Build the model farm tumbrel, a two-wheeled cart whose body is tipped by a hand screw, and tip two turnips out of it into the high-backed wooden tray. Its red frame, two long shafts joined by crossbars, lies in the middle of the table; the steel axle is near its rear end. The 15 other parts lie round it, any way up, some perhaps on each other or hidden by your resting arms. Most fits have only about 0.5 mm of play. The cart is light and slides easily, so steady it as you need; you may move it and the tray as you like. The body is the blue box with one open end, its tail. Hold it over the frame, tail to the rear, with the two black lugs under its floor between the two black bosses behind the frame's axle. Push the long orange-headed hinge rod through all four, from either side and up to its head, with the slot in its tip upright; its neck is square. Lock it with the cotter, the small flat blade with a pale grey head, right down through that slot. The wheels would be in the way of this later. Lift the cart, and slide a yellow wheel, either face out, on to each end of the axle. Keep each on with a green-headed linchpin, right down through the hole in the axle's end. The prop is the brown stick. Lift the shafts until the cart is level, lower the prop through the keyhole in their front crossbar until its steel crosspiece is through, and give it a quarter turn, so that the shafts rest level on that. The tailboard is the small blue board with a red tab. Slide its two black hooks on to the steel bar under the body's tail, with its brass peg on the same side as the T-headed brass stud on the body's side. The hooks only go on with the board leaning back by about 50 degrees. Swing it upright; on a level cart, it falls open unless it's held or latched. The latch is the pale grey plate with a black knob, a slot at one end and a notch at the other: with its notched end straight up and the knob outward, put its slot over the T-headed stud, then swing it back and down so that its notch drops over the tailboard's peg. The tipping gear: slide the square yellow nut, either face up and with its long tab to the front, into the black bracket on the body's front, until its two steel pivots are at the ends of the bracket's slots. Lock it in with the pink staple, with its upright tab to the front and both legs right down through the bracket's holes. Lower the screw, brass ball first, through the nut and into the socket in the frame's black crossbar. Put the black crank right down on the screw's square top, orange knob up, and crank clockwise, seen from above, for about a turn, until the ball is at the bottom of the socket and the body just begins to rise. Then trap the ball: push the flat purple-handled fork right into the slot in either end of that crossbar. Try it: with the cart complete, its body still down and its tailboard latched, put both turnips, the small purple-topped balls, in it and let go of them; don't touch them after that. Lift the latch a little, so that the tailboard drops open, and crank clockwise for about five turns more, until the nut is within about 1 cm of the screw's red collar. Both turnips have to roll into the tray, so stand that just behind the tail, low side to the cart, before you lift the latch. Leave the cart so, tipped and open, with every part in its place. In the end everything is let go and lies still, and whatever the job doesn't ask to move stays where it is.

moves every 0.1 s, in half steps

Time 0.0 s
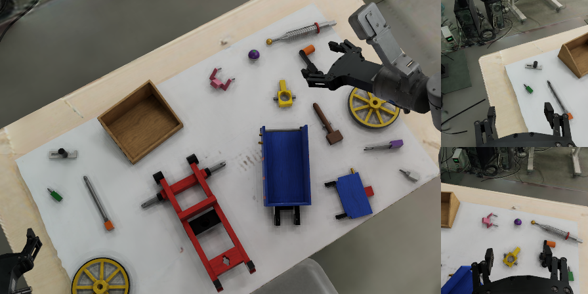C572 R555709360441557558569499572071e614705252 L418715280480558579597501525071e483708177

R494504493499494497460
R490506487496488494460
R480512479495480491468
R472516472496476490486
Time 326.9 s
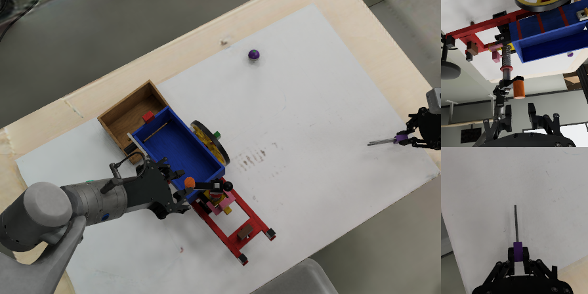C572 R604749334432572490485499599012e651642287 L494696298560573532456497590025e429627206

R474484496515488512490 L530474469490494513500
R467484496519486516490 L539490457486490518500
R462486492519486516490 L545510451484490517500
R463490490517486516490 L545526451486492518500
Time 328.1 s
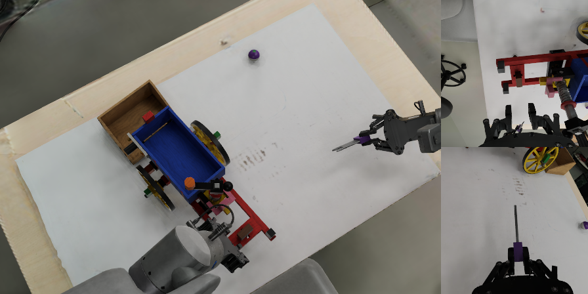C572 R581743332414551497469451582012e650645289 L514716277528594521438501578025e435629222

R454498490518492514490 L526570474493496508500e527508552
R454498490518492514490 L518568477492496510500
R444500489522492515490 L517568483493496506500
R434502487528490517490 L516568487496496505500
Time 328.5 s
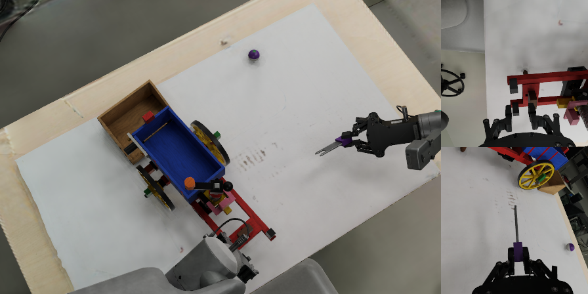C572 R570742331409542500470435569012e648649290 L517729273522596518435500576025e439633230

R429502485529490518490 L508542490
R429504485529492518490 L506516491
R429506485531494519490e486546499 L502504501
R429506483531494519490e484552496 L503504499e506492507
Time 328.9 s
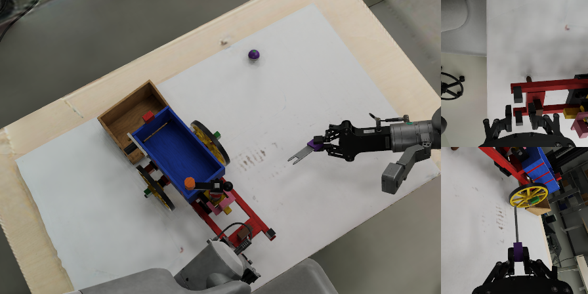C572 R555742329404529503476416549012e644657291 L518733272521596517435500576025e440635233

R430508481529496518490 Le506490507
R432510482530496516490
R432512482532498517490
R436512483530500516490
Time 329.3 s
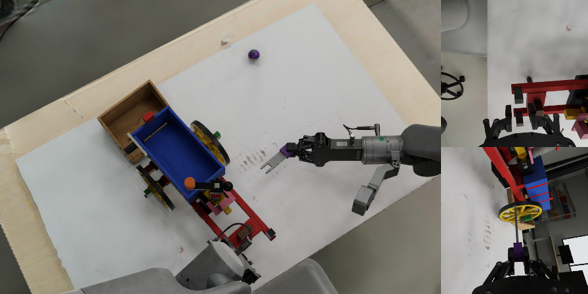C572 R542744326401516507487404526012e639666291 L518733272521596517435500576025e441634233

R459510484515498510490
R468510487512500507490
R467510491519502507490
R465510486516500509490
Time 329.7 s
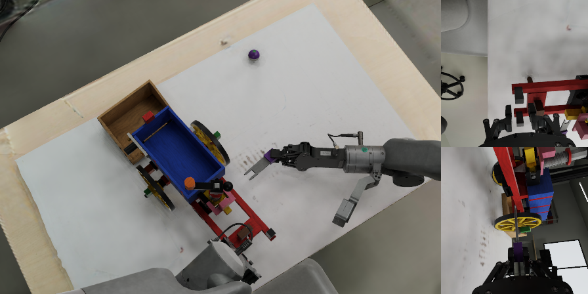C572 R534745324401508508493401513012e635673291 L518733272521596517435500576025e441634233

R472508489512500507490
R483506493507500505490
R488506493505500504490
R488506493506500502490
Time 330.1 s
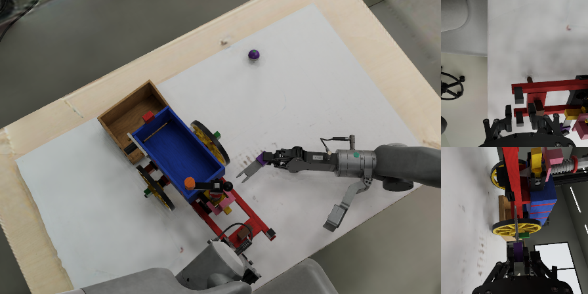C572 R531746323400504509496400507012e632676291 L518733272521596517435500576025e441634233

R486506492506500502490
R488506493506502502490
R488506493506502502490
R488506491505500504490
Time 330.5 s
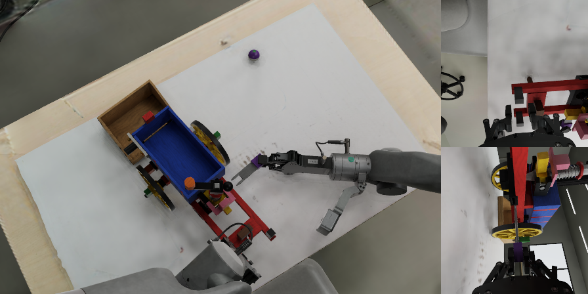C572 R528746322400502510498400502012e631678290 L518733272521596517435500576025e441634233

R490506494505500504490
R493506495
R497502497
hold
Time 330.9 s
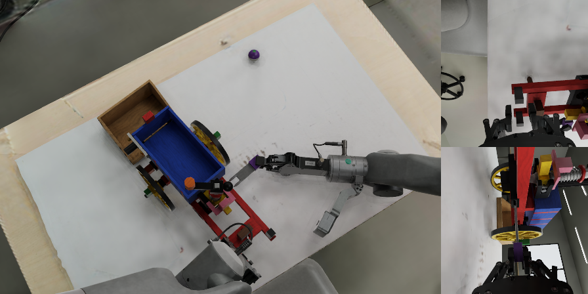C572 R527747321400501510499400501012e629679290 L518733272521596517435500576025e441635233

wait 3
L501510503
L503518503
L504524500
L504524500
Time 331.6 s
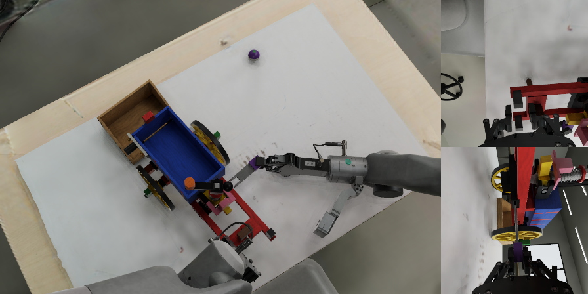C572 R527747321400501510499400501012e629679290 L519736273521596518435500576025e442636234

L503518499
L503514497
L503514499
L503516499
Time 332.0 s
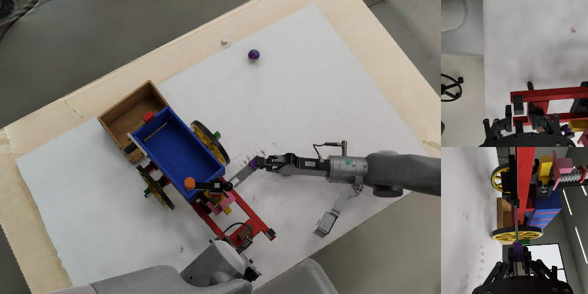C572 R527747321400501510499400501012e629679290 L519739273521596518435500576025e443638235

L503514499
L503514497
L503510497
L503508497
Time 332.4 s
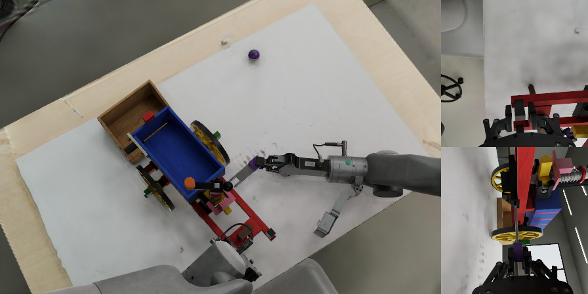C572 R527747321400501510499400501012e629679290 L519741273521596517435500576025e443639236

L503504499498502499481
L501502498498502499481
L498502499500500500490
L500502500500500500492
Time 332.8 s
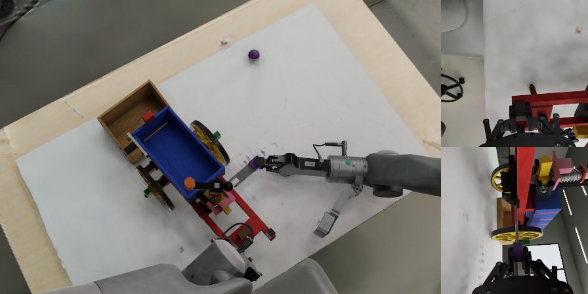C572 R527747321400501510499400501012e629679290 L520741273521596517435501576014e443639236

L498502499500500500492
L498502499500500500492
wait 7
R499500497
R496500494
R492500493
